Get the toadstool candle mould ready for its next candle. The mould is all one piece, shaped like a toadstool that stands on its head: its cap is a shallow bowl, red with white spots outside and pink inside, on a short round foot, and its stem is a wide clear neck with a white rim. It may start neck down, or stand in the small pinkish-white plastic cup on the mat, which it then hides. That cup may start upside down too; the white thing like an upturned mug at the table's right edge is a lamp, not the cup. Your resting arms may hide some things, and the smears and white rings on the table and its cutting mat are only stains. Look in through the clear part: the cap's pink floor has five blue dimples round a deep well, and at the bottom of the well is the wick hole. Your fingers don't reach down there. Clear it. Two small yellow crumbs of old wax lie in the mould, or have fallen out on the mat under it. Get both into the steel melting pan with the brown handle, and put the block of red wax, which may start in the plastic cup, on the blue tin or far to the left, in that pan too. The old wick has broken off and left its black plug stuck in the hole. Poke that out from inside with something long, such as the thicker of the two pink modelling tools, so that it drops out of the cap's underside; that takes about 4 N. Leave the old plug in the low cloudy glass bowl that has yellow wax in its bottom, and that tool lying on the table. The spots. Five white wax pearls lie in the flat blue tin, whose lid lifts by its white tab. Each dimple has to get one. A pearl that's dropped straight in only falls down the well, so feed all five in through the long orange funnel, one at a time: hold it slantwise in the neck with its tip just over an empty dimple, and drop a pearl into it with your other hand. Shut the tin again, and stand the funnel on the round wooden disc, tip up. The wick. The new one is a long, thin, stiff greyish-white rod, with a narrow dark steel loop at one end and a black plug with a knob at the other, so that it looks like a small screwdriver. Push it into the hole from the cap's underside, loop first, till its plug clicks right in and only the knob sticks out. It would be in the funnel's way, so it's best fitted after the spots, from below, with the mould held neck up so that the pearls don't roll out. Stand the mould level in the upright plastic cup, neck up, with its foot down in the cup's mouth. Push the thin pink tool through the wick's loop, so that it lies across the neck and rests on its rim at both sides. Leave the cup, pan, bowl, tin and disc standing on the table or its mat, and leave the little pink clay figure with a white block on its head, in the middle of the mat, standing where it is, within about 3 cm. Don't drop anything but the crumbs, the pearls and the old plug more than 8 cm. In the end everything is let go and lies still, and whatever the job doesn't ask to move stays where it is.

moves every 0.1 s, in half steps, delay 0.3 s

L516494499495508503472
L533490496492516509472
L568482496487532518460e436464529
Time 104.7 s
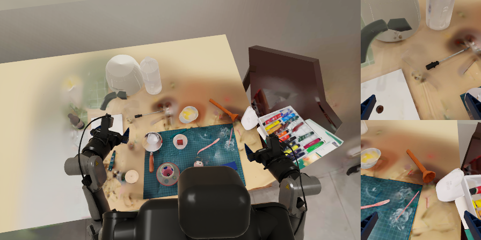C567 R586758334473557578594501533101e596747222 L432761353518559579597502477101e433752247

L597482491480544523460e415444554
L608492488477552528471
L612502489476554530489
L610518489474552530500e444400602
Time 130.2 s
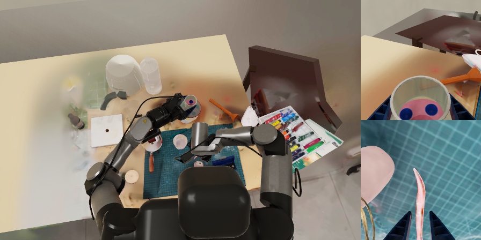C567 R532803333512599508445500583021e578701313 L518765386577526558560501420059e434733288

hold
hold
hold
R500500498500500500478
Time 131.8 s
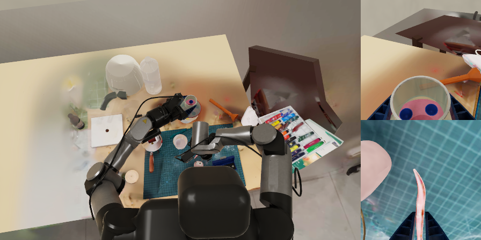C567 R533803335512599508444500583011e578700313 L518765386577526558560501420059e434733288

R499500526
R497500516
R495500507
R496500501
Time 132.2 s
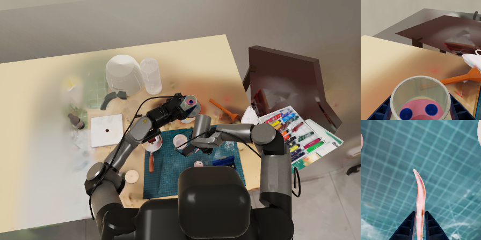C567 R534802342512599508444500583011e577700313 L518765386577526558560501420059e434733288

R496500499500500500514
R496502497500500500512
R496502497500500500508
hold
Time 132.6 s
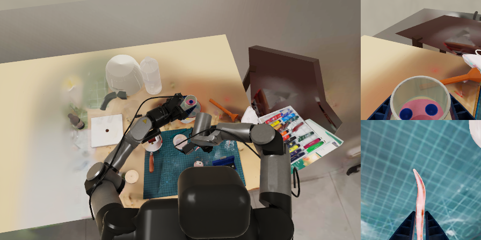C567 R534802344512599508445500583012e576701313 L518765386577526558560501420059e434733288

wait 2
R496494499
R494488497
R481478491
R473472483
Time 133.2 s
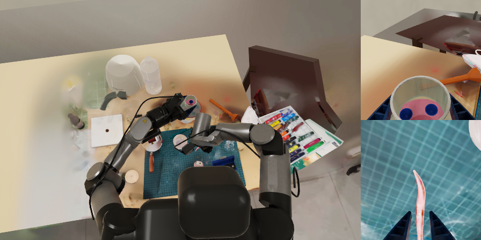C567 R534802344512599508445500583021e576701313 L518765386577526558560501420059e434733288

R461472479
R457476476
R467482480
R478488486
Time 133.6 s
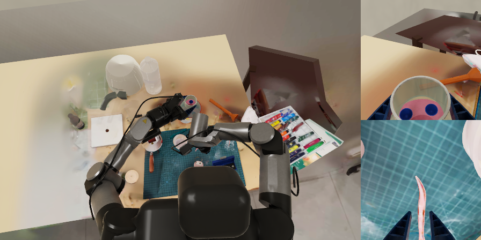C567 R530799341513599508445500584021e575699314 L518765386577526558560501420059e434733288

R489494494
R494496499e496488501
Re498490502
hold
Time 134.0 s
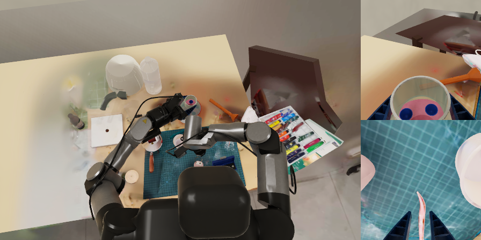C567 R525796338512599508445500583021e572697314 L518765386577526558560501420059e434733288

hold
hold
R500502500
R500508500
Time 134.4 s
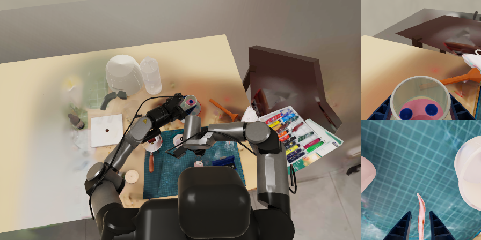C567 R525795338512599508445500583021e571696314 L518765386577526558560501420059e434733288

R502510502
R502508500
R502508500500498502500
R502510500
R506512501
R506508503
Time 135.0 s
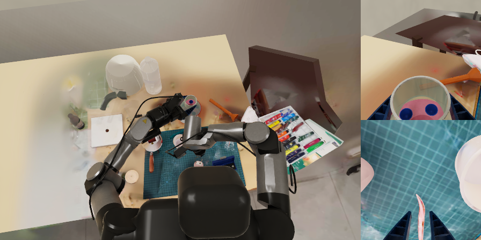C567 R524797338512599508444500583021e571697314 L518765386577526558560501420059e434733288

R504508503
R502510502
R502510500
R502508500
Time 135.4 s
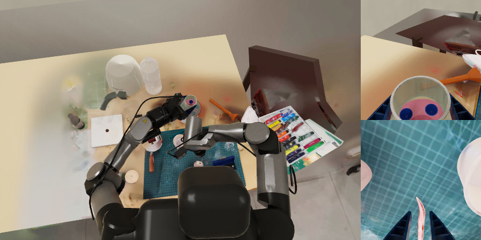C567 R525798338511599508444500583021e571698314 L518765386577526558560501420059e434733288

R502508500
R502510500500498500500
R502512500
R502508500
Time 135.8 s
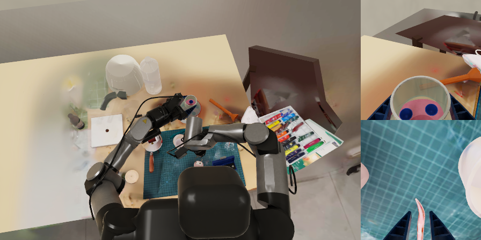C567 R525800338511599508444500583021e571699314 L518765386577526558560501420059e434733288

R502508500
R500508500
R502510500
R502510500
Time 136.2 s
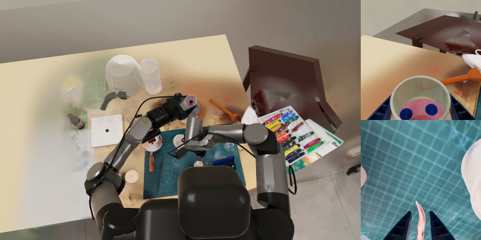C567 R526802338511599508443500582021e571700314 L518765386577526558560501420059e434733288

R502510500
R500500500
hold
R500498500
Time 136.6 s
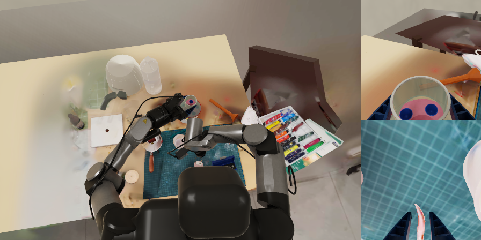C567 R526803339511599508443500582021e571701314 L518765386577526558560501420059e434733288

hold
R500498498500500500478
R500498498500500500478
R500498500500500500491
R502498502500500500491
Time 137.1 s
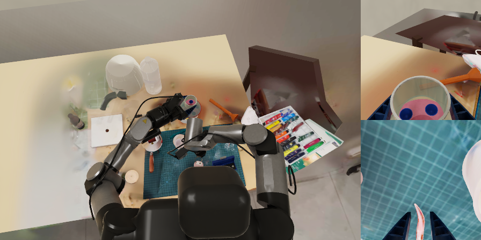C567 R526803339511599508443500582016e571701314 L518765386577526558560501420059e434733288

R502498502500500500491
hold
R502486500
R502474502
R510444510500506512491
R522420516498510522491
R535404533498520536491
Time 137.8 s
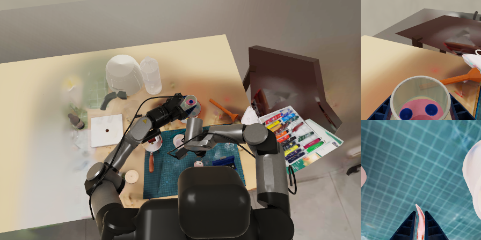C567 R526801338511599508443500582010e573699313 L518765386577526558560501420059e434733288

R536398539498526548491
R538398549499530555491
R530400550496530558491e619496438
R521404552496532558491e592510441
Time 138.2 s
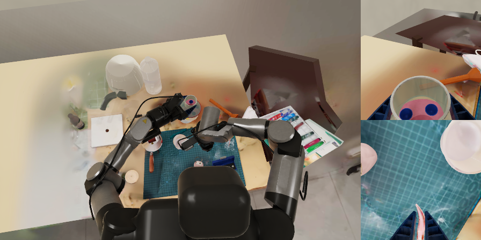C567 R530785342491599506453491588010e589691311 L518765386577526558560501420059e434733288

R514408557496534558491
R506412560496532556491
R499414563496532556491
R487418563494532558491
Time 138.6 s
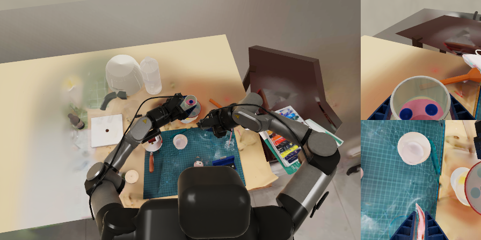C567 R533763352451587509479479595010e611689300 L518765386577526558560501420059e434733288

R480422566494532558491
R468426567496532556491
R458430566494530558491e486568498
R449438562495526554491e473576505
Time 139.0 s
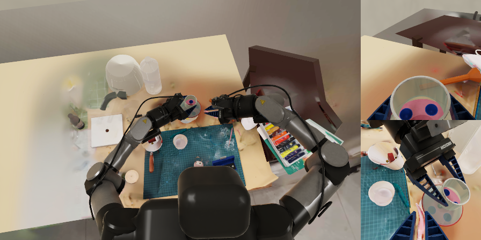C567 R531744365422560521511480597010e618694294 L518765386577526558560501420059e434733288

R444444563495526552491
R454460543495518538491
R469478527498512524491
R485488514500506512491
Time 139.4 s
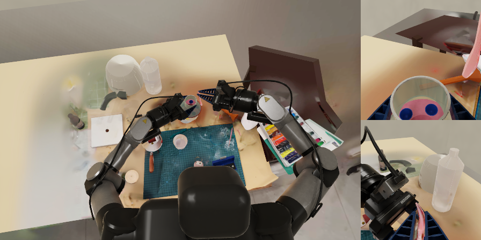C567 R521729380411526538537492593010e615706294 L518765386577526558560501420059e434733288

R495498503
hold
hold
hold
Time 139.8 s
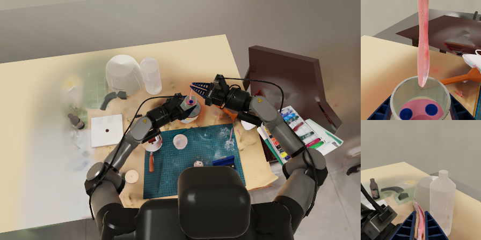C567 R516724384411513544544500590010e610713296 L518765386577526558560501420059e434733288

hold
R500512500
R500524500
R500548500
R500566500
R498578498
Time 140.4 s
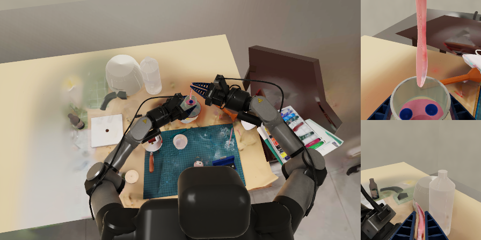C567 R516726385411513544544500590010e609714295 L518765386577526558560501420059e434733288

R498580500
R500574500
R500564500
R500548500
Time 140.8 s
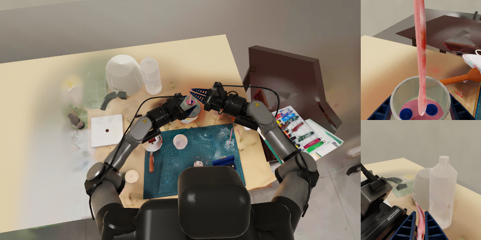C567 R516739385411513544544499590010e605721294 L518765386577526558560501420059e434733288

R500538500
R502526502
R500522502
R500520500
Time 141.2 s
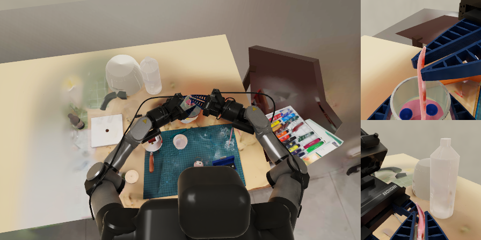C567 R515751384411513544544499590010e600728293 L518765386577526558560501420059e434733288

R500520500
R500520500
R500526500
R502524498 L504496501
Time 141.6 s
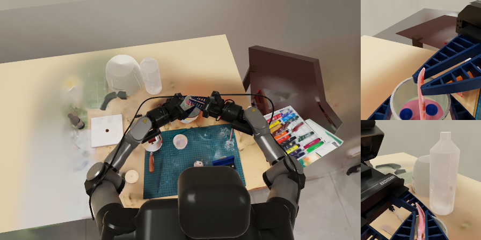C567 R515755385411512544544500590010e598730293 L518765386577526558560501420059e434733288

R502520498 L504494501
R498506498
R496502497
R496502497
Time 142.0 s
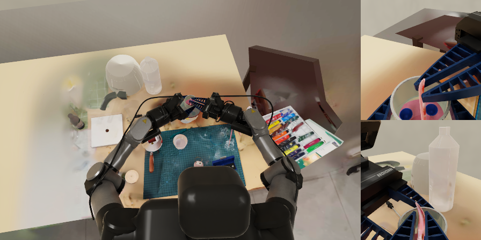C567 R516758385411512544545500589010e596731293 L518765386577526558560501420059e434733288

R496502497
R496500497
R496500497
R496500497
R496500497
R496500497
R496500497
R496500497
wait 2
R498484498
R498468498
R502434500
R506410503
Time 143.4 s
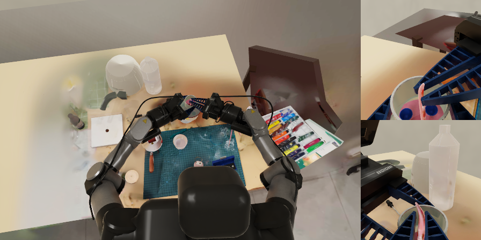C567 R515759385411513544544500590010e596730293 L518765386577526558560501420059e434733288

R507394505
R508394503
R516402501
R524410500
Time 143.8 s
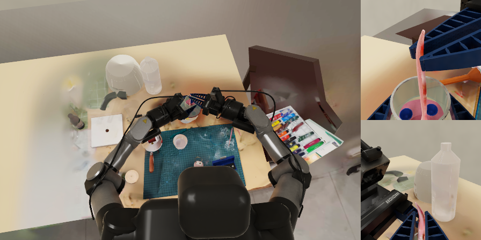C567 R515744384411512543544502590010e603725293 L518765386577526558560501420059e434733288

R556450494499502496491
R584482484497504493491e547484464
R597532480483512483491e559470455 L497500491500502500490
R591562477470518472491 L495498485500506500490
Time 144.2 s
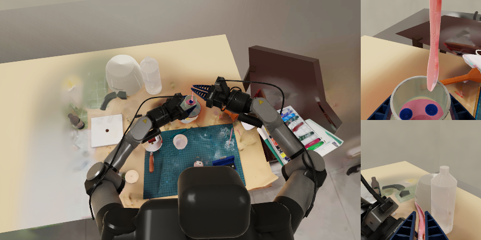C567 R518726383411513543543501590010e612714293 L518765386577526558560501420059e434733288

R586584474464522463491 L487498469498514500490
R580588473461522459491 L483494458498520500490
R576586471459520456491 L479492446500526500490
R576582473461522459491 L477490437500532498490
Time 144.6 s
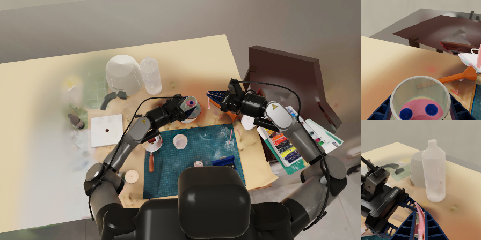C567 R535735378418534547552510585010e622704287 L518764383580526554556501417059e433733288

R574580474461522459491e489468516 L473492432500532498490
R574582474461520459491e479492527 L473492434498530500490
R569580478460520463491 L473492434498532500490
R572584474458522462491 L473490434500532500490
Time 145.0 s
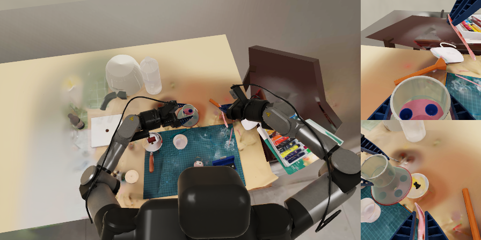C567 R551755371442571541570518569010e624689288 L514762371590526536537501407059e429733286

R571584476458522460491 L474490439500530500490
R569584476458522460491 L476494439500530500490e499494504
R565582477460522463491 L482502452500524500490e503498505
R565584475460520463491 L488510463500518498490
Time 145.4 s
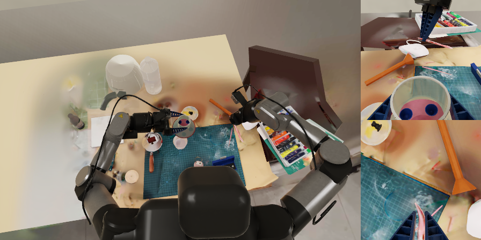C567 R567774364472594520585514551010e616690296 L509761356596526512513500401059e426730286

R550574482470516472491 L492518476498510498490
R530562491483512483491 L496524487498504500490
R515550497491508492491 L499520494
R504544499 L501516496
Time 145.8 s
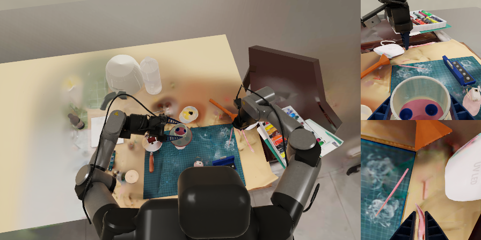C567 R581792358500600493593503536010e601697306 L506761346597526497496501400059e427730287

R502530500 L498510498e495488507
R502520500 L498504498e493486507
R502510502 L496504499
R502504502
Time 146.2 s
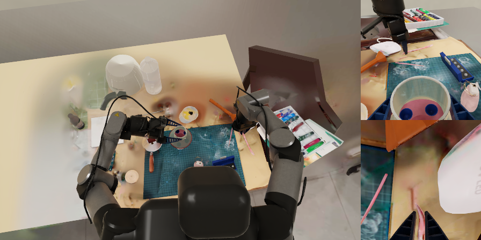C567 R583801357505599486595499532010e590705309 L506765345597525496495501400059e428730287

R502500502502500500515
R500500502502500500515
R504500503502500500510
R506500503
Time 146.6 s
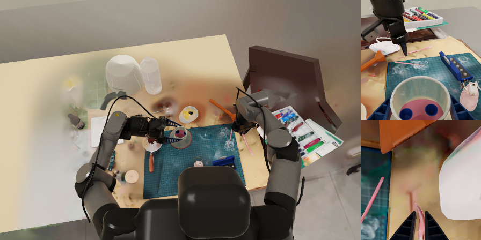C567 R583803356505599486595499532011e589706309 L506765345596526495495501400059e427729287

R506500503
R506500503
R506500503
R506500503
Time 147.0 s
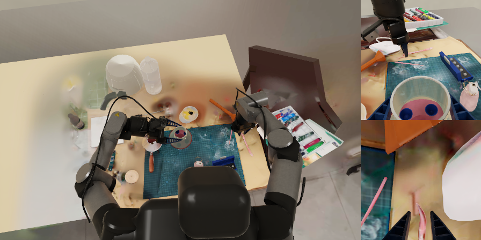C567 R583803356505599487595499532023e590706309 L506765345597526495495500400059e427729287

R506500503
R504500503
hold
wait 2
L500504500
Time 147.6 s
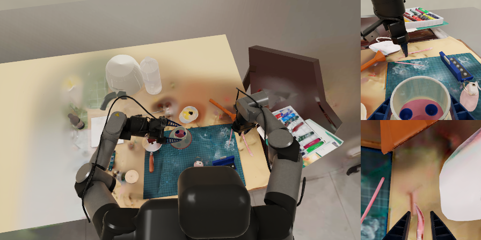C567 R584803357505599487595499532023e590706309 L506765345597526495495500400059e427729287

L500508500
L502508500
L502510498
L502510498
L502510498e503492509
L502510498e502490511
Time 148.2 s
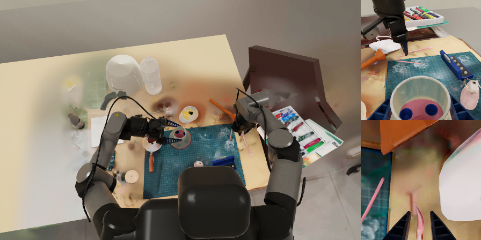C567 R584803357505599487595499532023e590706309 L505767345597526496495500400059e427729288

L500512500
L500510502
L502508500
L504506499
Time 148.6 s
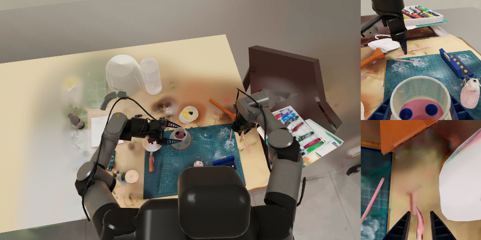C567 R584803357505599487595499532023e590706309 L505769345597526495495500400059e427728288

L502508498
L502510498
L502512498e506494509
L500500500
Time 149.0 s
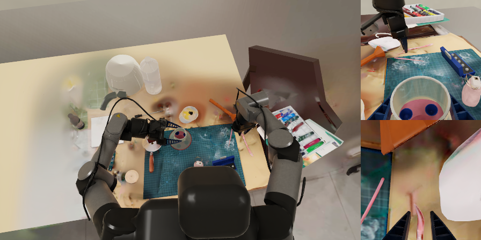C567 R584803357505599487595499532023e590706309 L505770345597526496495501400059e428728289

L500500500500500500490
hold
hold
hold
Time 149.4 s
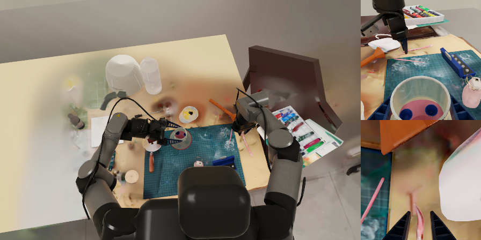C567 R584803357505599487595499532023e590706309 L506770345597525496495501400059e428728289

hold
L500502498500500500530
L500502500500500500530
L500502500500500500524
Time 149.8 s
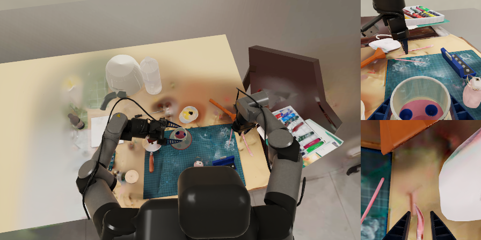C567 R584803357505599487595499532023e590706309 L506770345597524496495501400059e428728289

L500502500500500500506
hold
hold
hold
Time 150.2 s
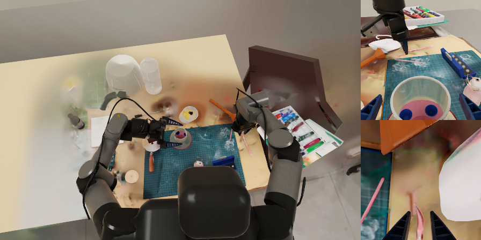C567 R584803357505599487595499532023e590706309 L506770345597524496495501400087e428728289

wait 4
R500488500 L498494500
R500476500 L494490499
R494450509504496503500 L488478500
R487432516508492503500 L484468501
R475424536517482505508 L481464503
R464424553525472508508 L481464503
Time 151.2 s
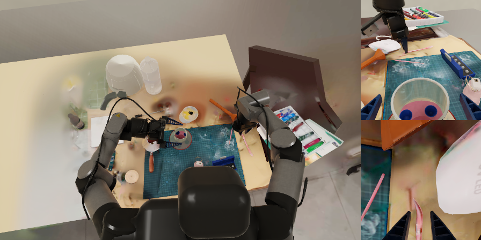C567 R584800357505599487595499532023e593704309 L505768345597524496495501400088e427727289

R454438565532466512505 L486472500
R451454571536462512500 L490482500
R449484568536462512500 L496492499
R449506570536462512500 Le491486503
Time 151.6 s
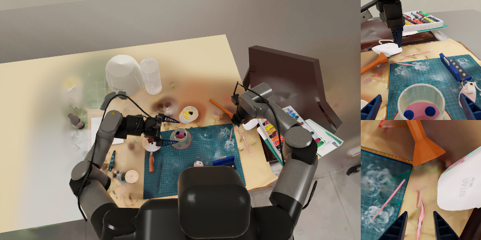C567 R579786365501600503589498546030e599695307 L502762345597524496495501400088e423725288

R453536559532466512500 Le493486505
R456552555529470511500
R470550533519478507500
R480538519511488506500
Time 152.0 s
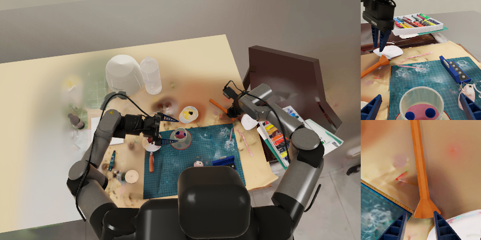C567 R569783382487595529573489567030e603695306 L501760345597524496496501400088e422723288

R488520508504494503500
R492508499
R492500499
R494500499
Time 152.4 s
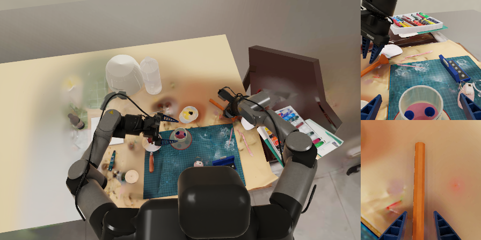C567 R564791389478589539563482575030e601702305 L501760345597524496495501400088e421722288

R494500499
R494500499
R492500497
R492500497
R494500499
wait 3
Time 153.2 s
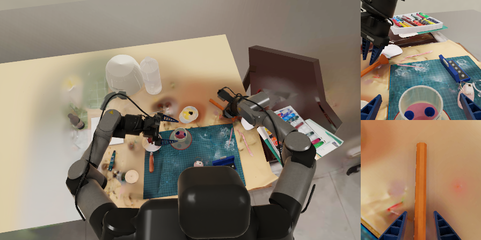C567 R563791389478589539563483576030e601703305 L501760345597524496495501400088e421722288

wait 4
R497508504
R495516507500502500500
R492528513
R491536519500504502500
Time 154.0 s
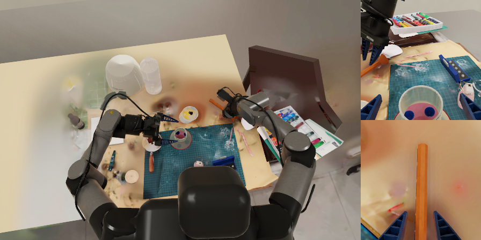C567 R563792389478589539563483576030e600703306 L501760345597524496495501400088e421722288

R489538516
R492534513
R494524509
R497514506
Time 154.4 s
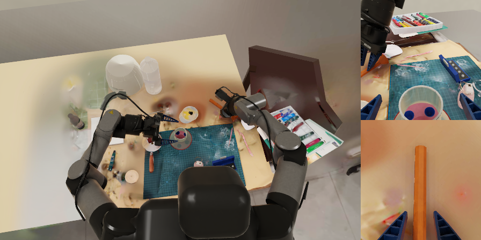C567 R561797392478589539564483575030e594707307 L501760345597524496495501400088e421722288

R499508504500500500469
R500506502500500500469
R500504500500502500483
R500504498500500500485
